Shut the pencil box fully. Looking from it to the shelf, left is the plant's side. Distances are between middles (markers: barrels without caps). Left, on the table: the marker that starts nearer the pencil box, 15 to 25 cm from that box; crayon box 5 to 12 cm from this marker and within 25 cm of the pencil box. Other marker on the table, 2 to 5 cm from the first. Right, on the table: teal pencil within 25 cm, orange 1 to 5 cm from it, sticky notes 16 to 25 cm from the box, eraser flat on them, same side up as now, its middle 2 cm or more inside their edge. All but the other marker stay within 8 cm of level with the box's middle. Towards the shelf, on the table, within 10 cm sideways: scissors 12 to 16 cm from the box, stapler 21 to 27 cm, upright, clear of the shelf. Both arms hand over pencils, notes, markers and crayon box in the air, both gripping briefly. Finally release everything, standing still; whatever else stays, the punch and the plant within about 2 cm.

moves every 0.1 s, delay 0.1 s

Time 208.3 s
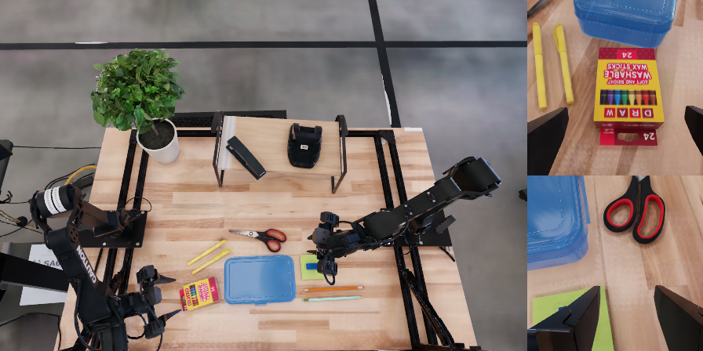C566 R536749302439579508514500599035 L441745265570567524532501405079

R492492510500504500500
R492492510500504500500
R493493511500504500500
R494494510500504500500
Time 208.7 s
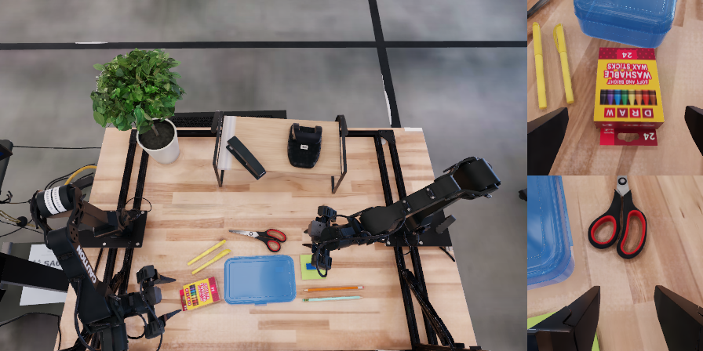C566 R533746306440579512519500598035 L441745265570567524532501405079

R493493509500503500500
R492492509500503500500
R493492510500504500500
R493493511500504500500
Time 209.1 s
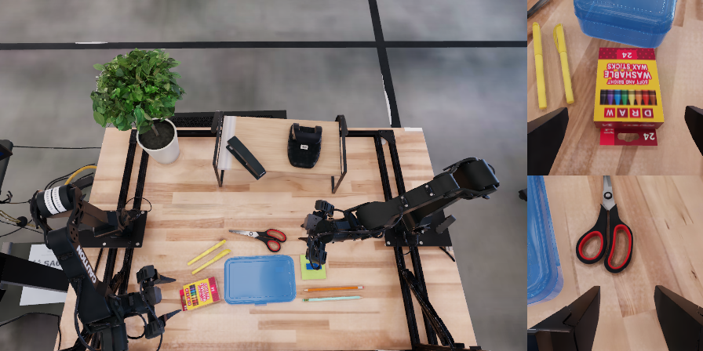C566 R530743310440579515524500597035 L441745265570567524532501405079

R493493510500504501500
R493492511500504501520
R493493510500504500520
R492492511500504500512
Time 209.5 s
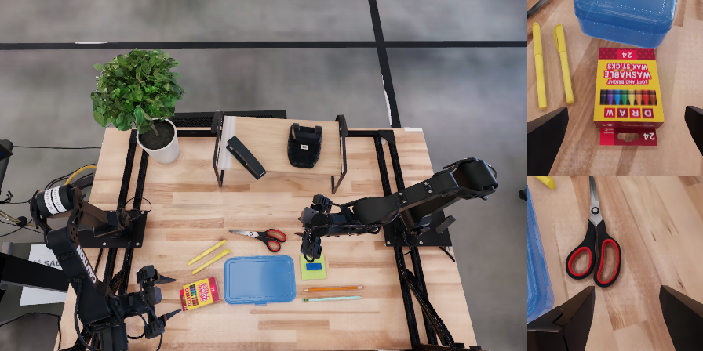C566 R527740314441578518529500596048 L441745265570567524532501405079

R493492510500504500500
R493491511500504500500
R493491510500504500500
R492491510500504500500
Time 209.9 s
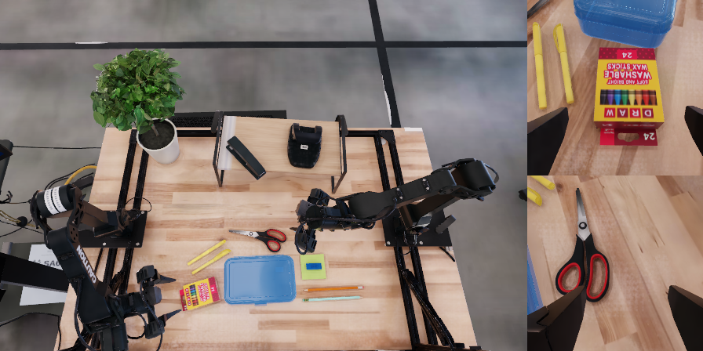C566 R524737318442578521534500594055 L441745265570567524532501405079

R492492510500504500500
R492491510500504500500
R494493509500504500500
R494493510500504500500
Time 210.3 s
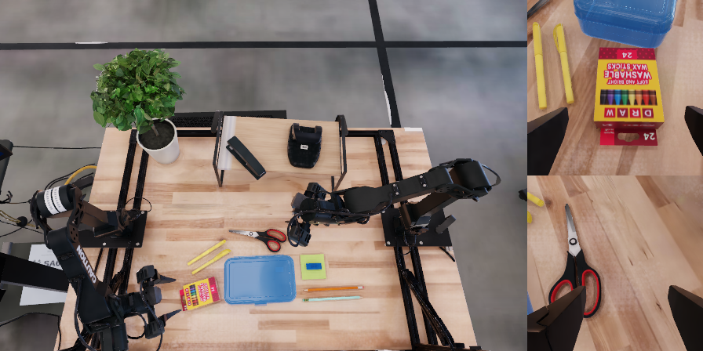C566 R521734322443579524539500592055 L441745265570567524532501405079

R493492510500504501500
R492491511500504500500
R493491511500504500500
R493491510500504500500
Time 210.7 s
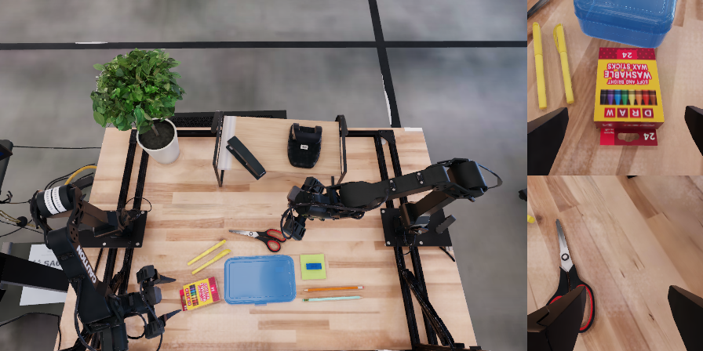C566 R518731326444578528544500590055 L441745265570567524532501405079

R493492510500504500500
R492491511500505501500
R493493510500504501500
R493493509500504500500
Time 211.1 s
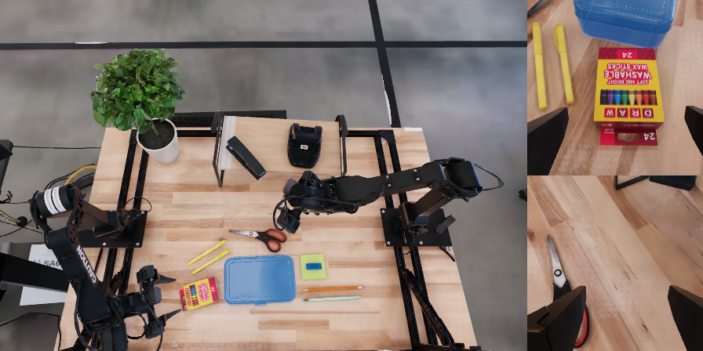C566 R515727331446578531550500587055 L441745265570567524532501405079

R493492509500504500500
R493492511500504500500
R492493511500504500500
R492493511500504500500
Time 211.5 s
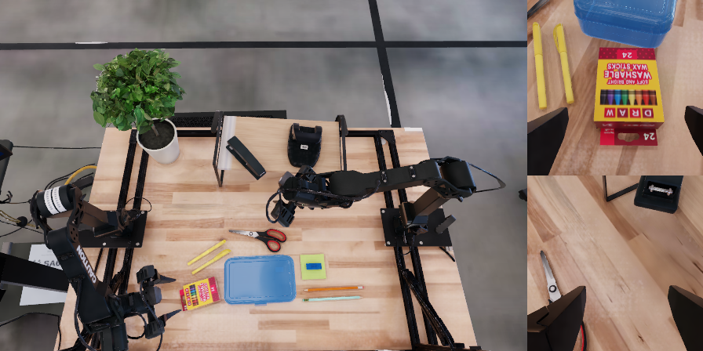C566 R512724335448578534555500584055 L441745265570567524532501405079

R493492511500504500500
R493492511500504500500
R493493509500504500500
R492493509500504501500
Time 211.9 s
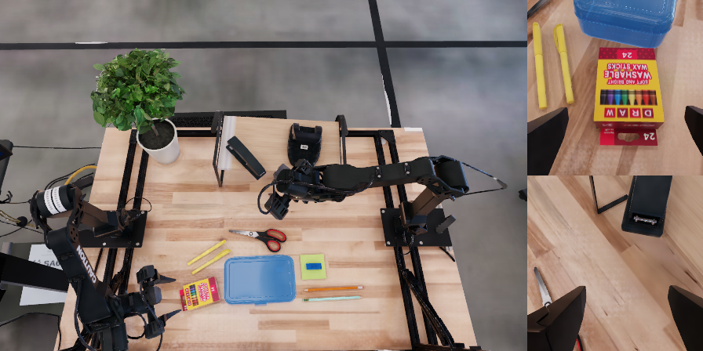C566 R510722339450578537558500581055 L441745265570567524532501405079

R492493510500504500500
R491493511500504500500
R492494511500504500500
R492494511500504501500
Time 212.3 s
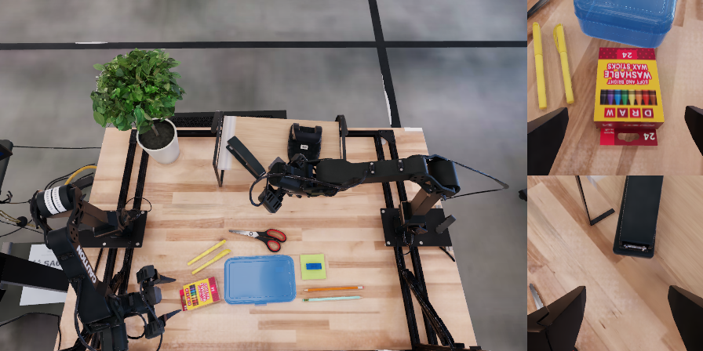C566 R507719343452578539563500578055 L441745265570567524532501405079

R493493511500504500500
R493494510500504500500
R493495508500503500500
R495497506
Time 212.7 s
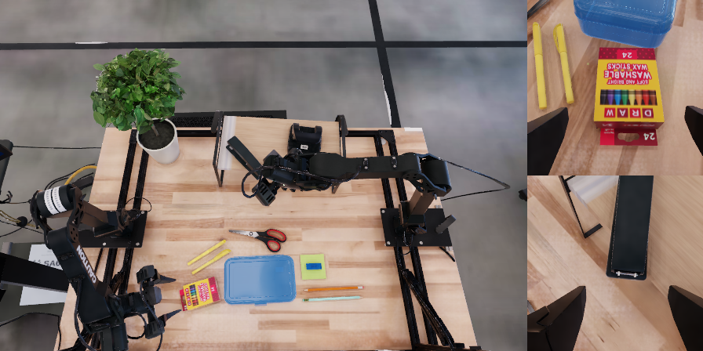C566 R504717347454578542567500574055 L441745265570567524532501405079

R495497506500502500500
R495497506500503500500
R495498506
R495497505500502501500
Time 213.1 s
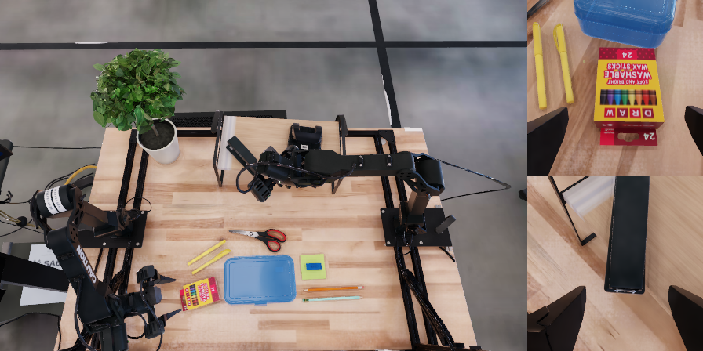C566 R502716349455578543569500572055 L441745265570567524532501405079

R496498505
R496498504500502500500
R497499505
R497499505
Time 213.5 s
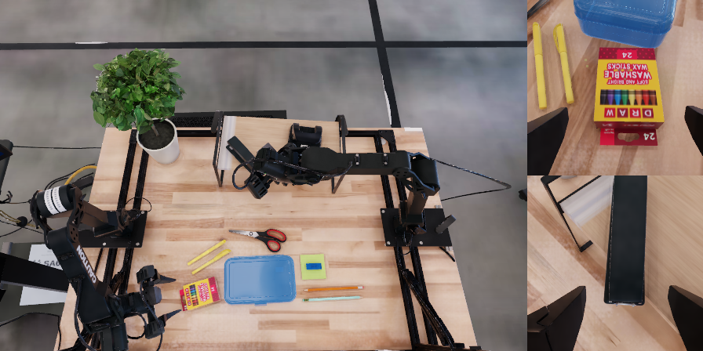C566 R500716351456578544570500571055 L441745265570567524532501405079

R497499503500501500500
R497498503
R497499503500502500500
R498499503
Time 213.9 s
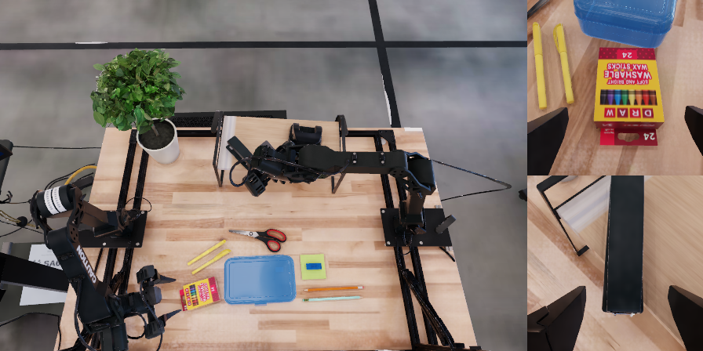C566 R499715353456578545571500570055 L441745265570567524532501405079

R498498504
R497498503
R497499503500501500500
R498499502
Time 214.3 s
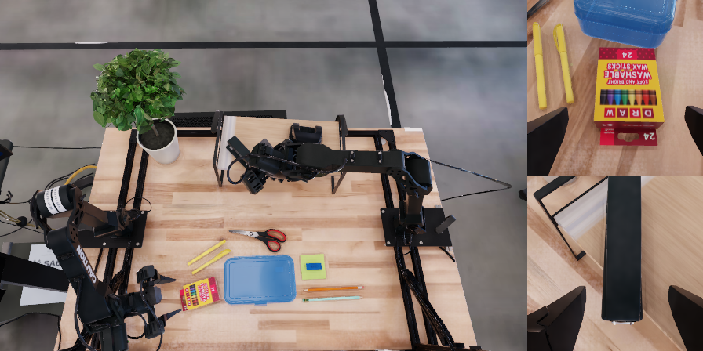C566 R498715354457578546573500569055 L441745265570567524532501405079

R498499503
R498499502499501500500
R498499502
hold
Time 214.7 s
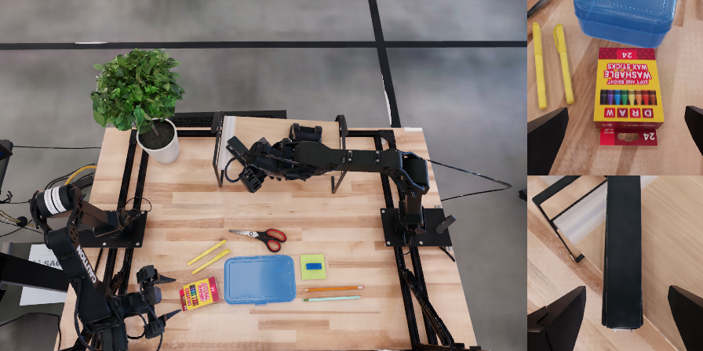C566 R497714355458578546573500568055 L441745265570567524532501405079

hold
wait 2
R499501501
R498502503
R495505505501501500500
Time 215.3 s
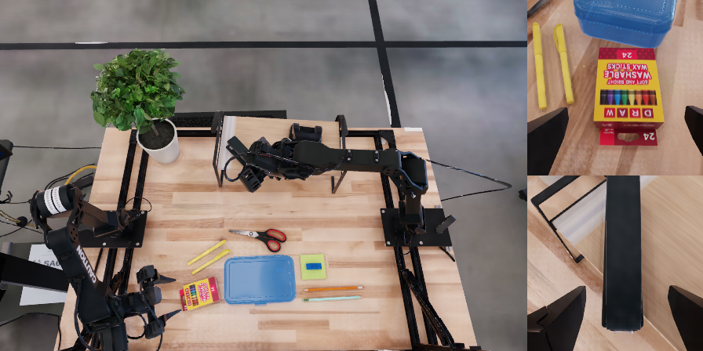C566 R497715355458578546574500568055 L441745265570567524532501405079

R492508507
R491509508
R492509509
R491508509
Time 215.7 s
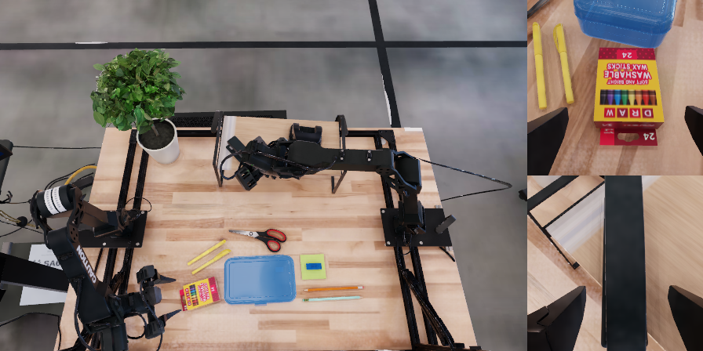C566 R494718358458578547574500567055 L441745265570567524532501405079

R492507508
R493507507
R495505505
R495504505
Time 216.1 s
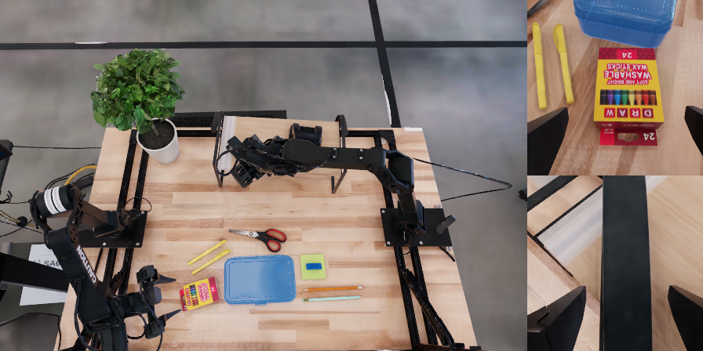C566 R491721361458578547574500567055 L441745265570567524532501405079

R495505504
R495505505
R496505503
R496504504
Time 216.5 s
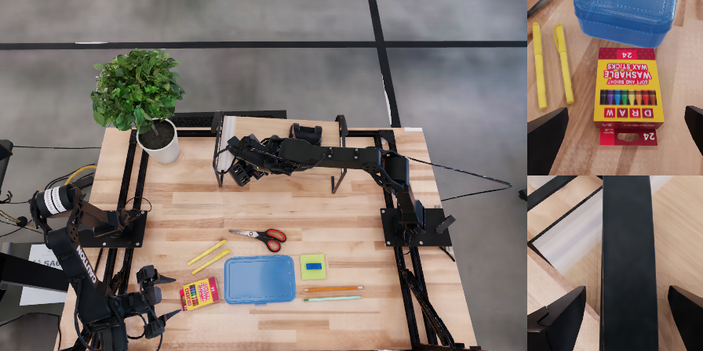C566 R489723363458578547574500567055 L441745265570567524532501405079

R497503504
R497502502
R498500502
hold
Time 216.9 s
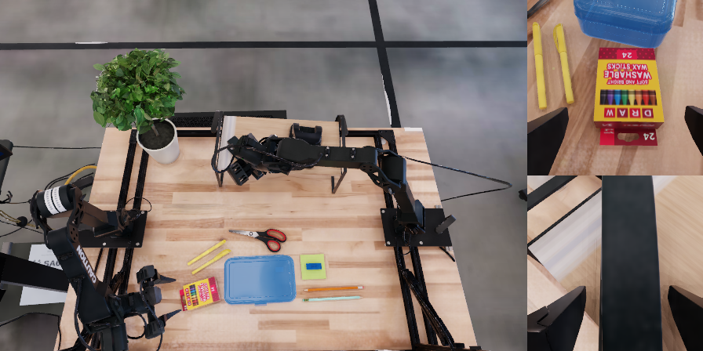C566 R488724364458578547574500567055 L441745265570567524532501405079

hold
R500500500500501500460
R500500500500501500460
R500500501500500501468
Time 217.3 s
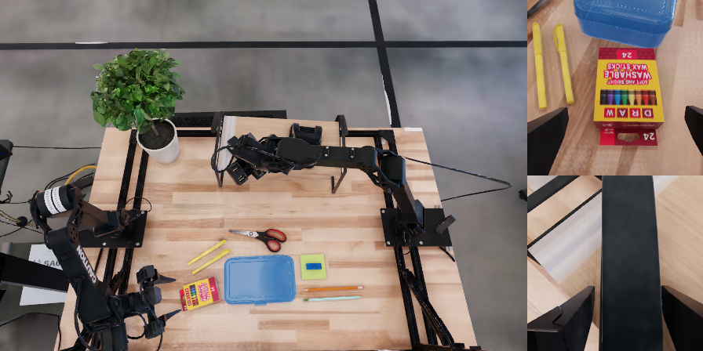C566 R488724364458578547575500567036 L441745265570567524532501405079

R500500500500500500483
R500500499500500500483
R500500500500500500483
R501500501
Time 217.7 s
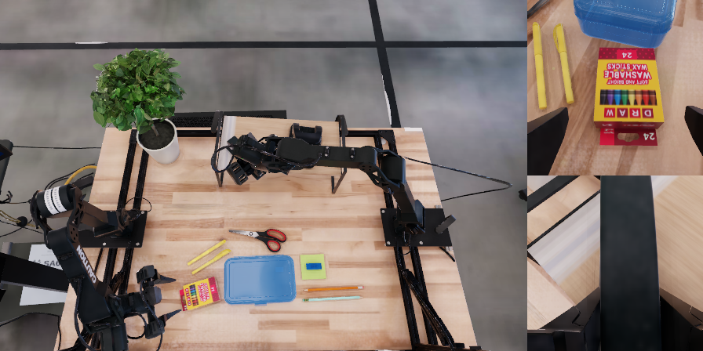C566 R488724365458578547575500567029 L441745265570567524532501405079

R500498500
R500493500
R500491500
R500490500
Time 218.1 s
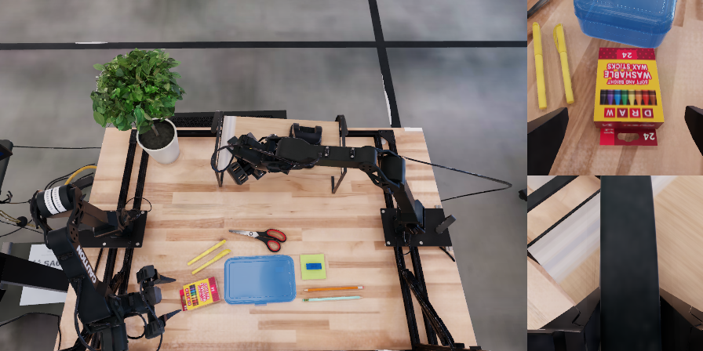C566 R488724364459578547575499567029 L441745265570567524532501405079

R500489501
R500491500
R500494500
R500495500
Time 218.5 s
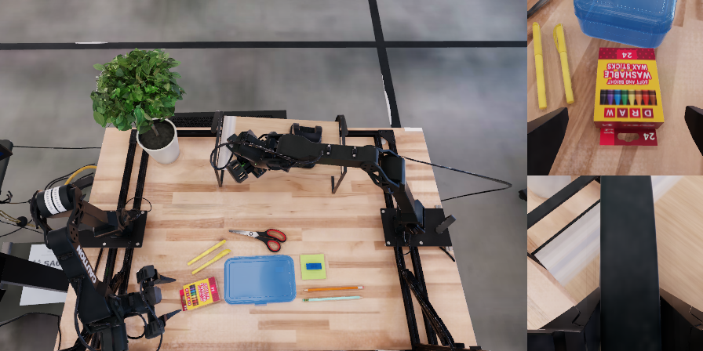C566 R488720364459578547575500567029 L441745265570567524532501405079

R500497500
R500498500
R499497500
hold
R500497500
hold
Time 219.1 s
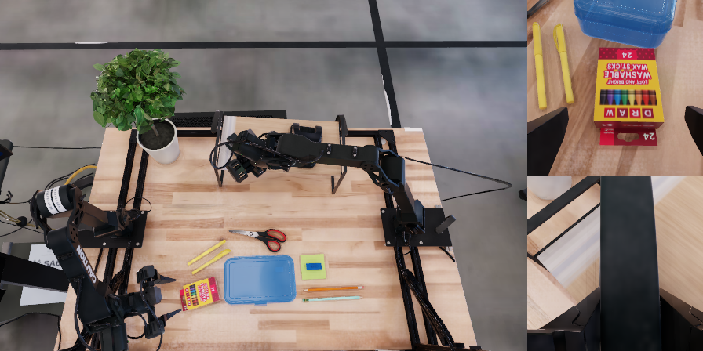C566 R488720364459578547575500567029 L441745265570567524532501405079

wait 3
R500499498
R501500497500499500490
R501498492500496500490
R502499487500494500490
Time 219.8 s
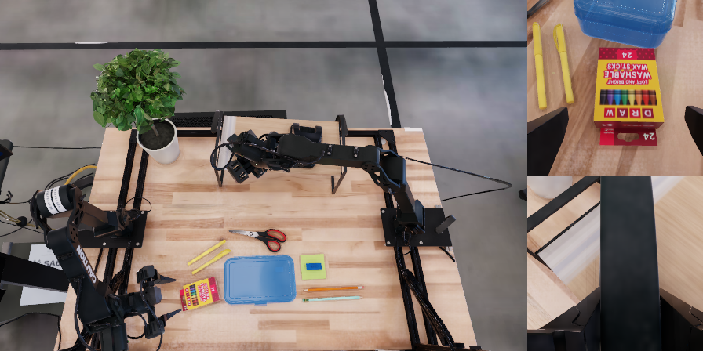C566 R488720364458578546574500567029 L441745265570567524532501405079

R502499485500493500490
R503499484500494500490
R503499485500494500490
R502499485500494500490
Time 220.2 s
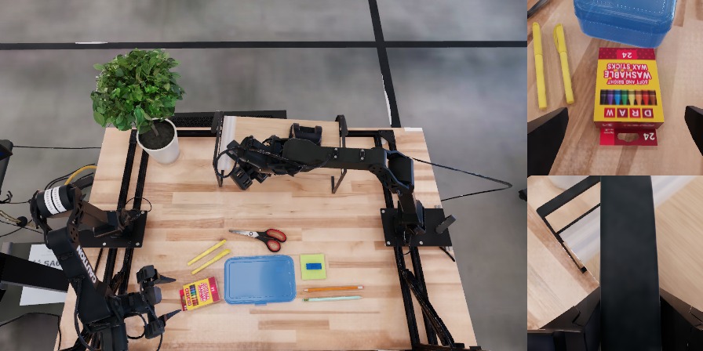C566 R489719358454578542568500573029 L441745265570567524532501405079

R502499487500495499490
R502501488500495499490
R503501486500495500490
R503503485500494500490
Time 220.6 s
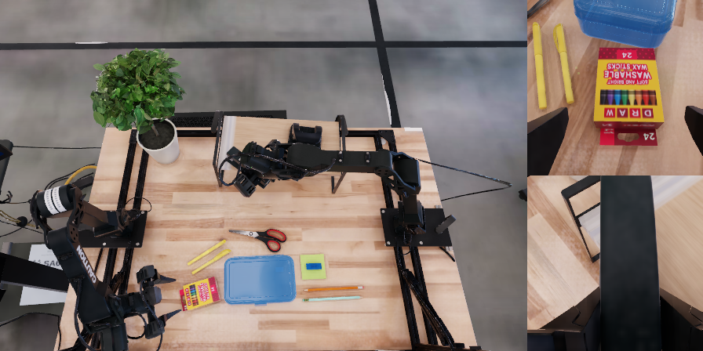C566 R490719352452578539563499578029 L441745265570567524532501405079

R502503485500494500490
R503502487500495500490
R503503487500496500490
R503506487500496500490
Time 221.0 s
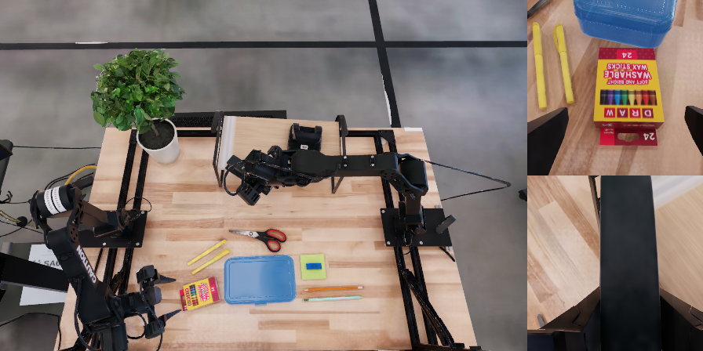C566 R491719347449578536557500582029 L441745265570567524532501405079

R502507486500496500490
R502507487500496500490
R503508488500497500490
R503511489500497500490
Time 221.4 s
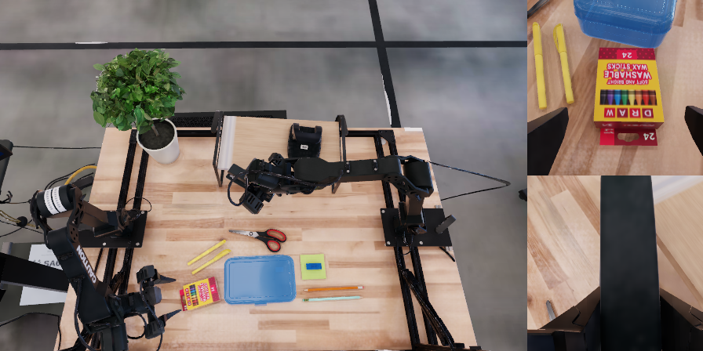C566 R492722341447578533552500585029 L441745265570567524532501405079

R502512490
R503512490500498500490
R502510491500497500490
R502511493
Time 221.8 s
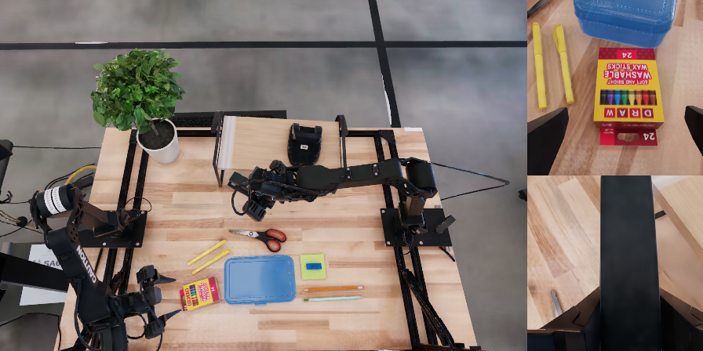C566 R493726337446578531550499587029 L441745265570567524532501405079

R503513494500498500490
R503514494
R503514493500498500490
R502513494
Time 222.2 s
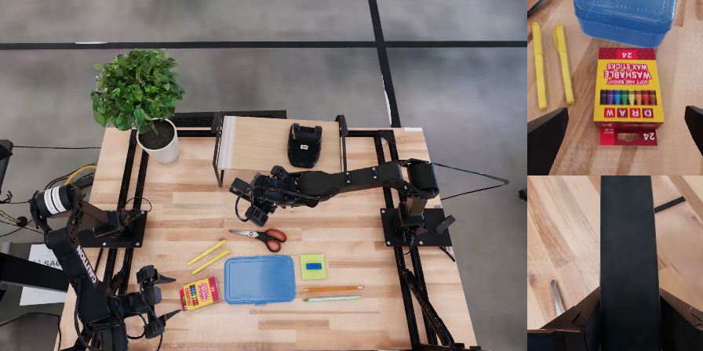C566 R495731335445578530548500588029 L441745265570567524532501405079

R503513496500498500490
R503513498
R503515498500498500490
R502515498
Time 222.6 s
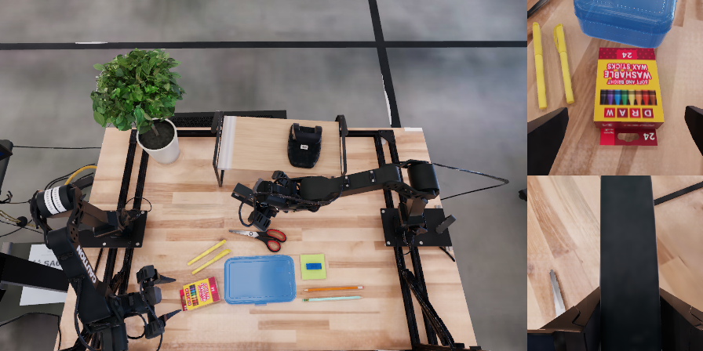C566 R496737334445578529546499589029 L441745265570567524532501405079

R503515498500498500490
R504516499
R503515500500498499490
R503514502500498500490
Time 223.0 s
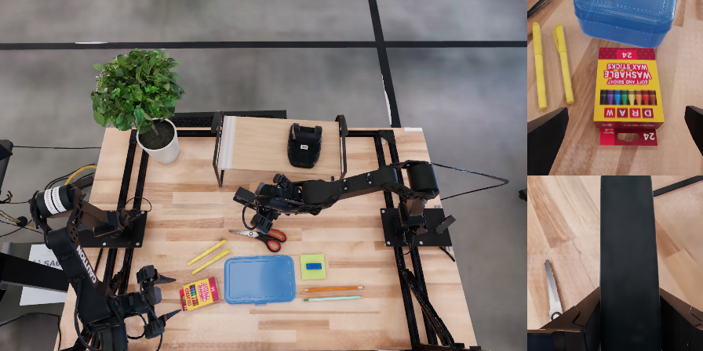C566 R497742333444578528544499590029 L441745265570567524532501405079

R503515501
R503515502500498500490
R503514503
R504515502500497500490
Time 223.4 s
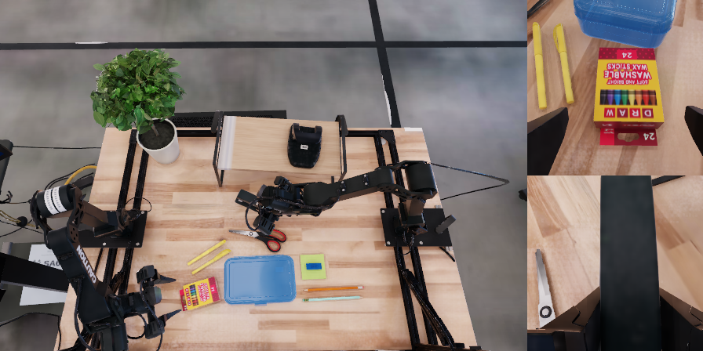C566 R498748334443578526541499591029 L441745265570567524532501405079

R503514502
R503515503
R503514504500498500490
R504515504
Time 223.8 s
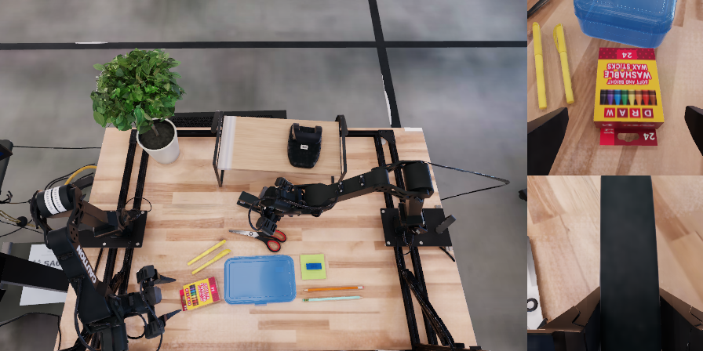C566 R500754335442578525539500592029 L441745265570567524532501405079

R504516503500498499490
R503514503
R501512501
R500511500
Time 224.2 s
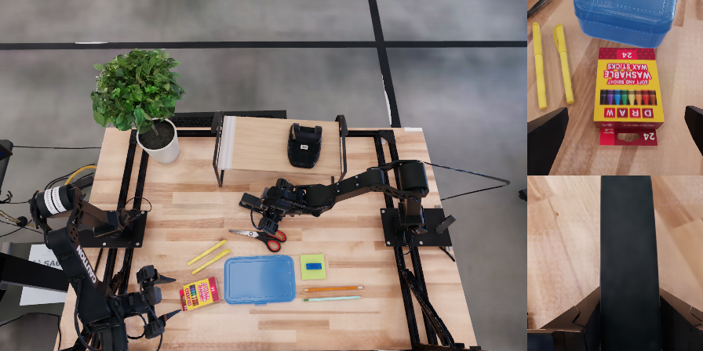C566 R501759336442578524537499593029 L441745265570567524532501405079

R500508500
R500505500
hold
hold
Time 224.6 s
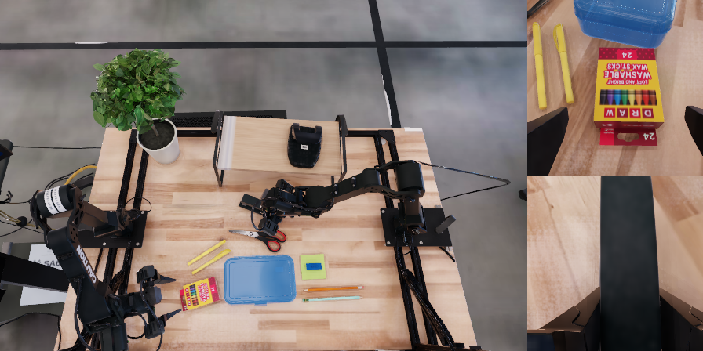C566 R501761336442578524537499593029 L441745265570567524532501405079

R501501500500499500520
R500500500500499500520
R501501500500500500517
hold
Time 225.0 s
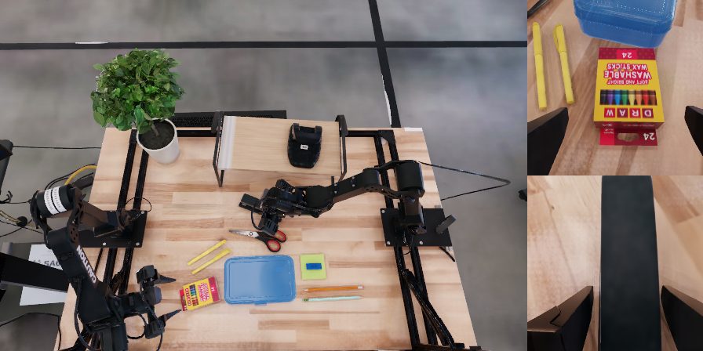C566 R500761336442578523537500593046 L441745265570567524532501405079

hold
hold
hold
R502499499
R502497499
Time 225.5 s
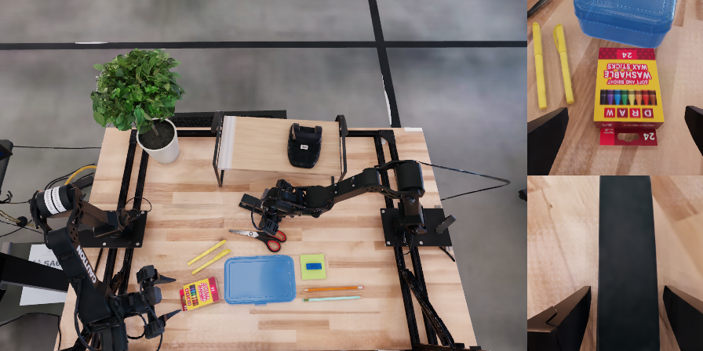C566 R501761336442578524537499593048 L441745265570567524532501405079

R506495497
R510492496
R512491495
R512492495
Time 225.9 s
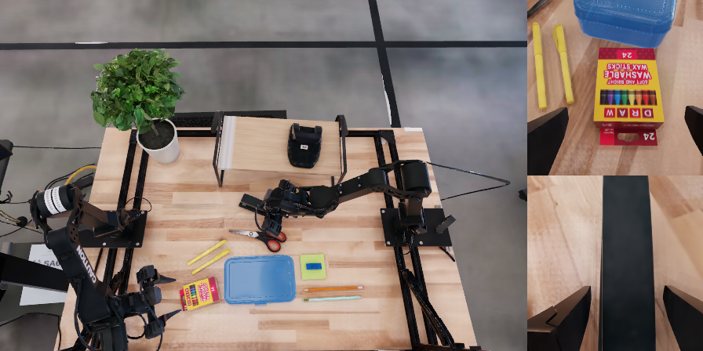C566 R504759335442578524537499593048 L441745265570567524532501405079

R512493495
R511491495
R511491496
R508494497
